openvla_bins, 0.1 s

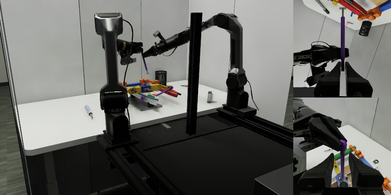R -10 -223 1348, -91 41 -2, -7 -11 99, 28. L -34 -244 1337, 64 3 77, -76 13 64, 6. Camera 453, -1 -96 -29

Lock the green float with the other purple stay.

128 128 128 128 128 128 74 128 128 128 128 128 128 0
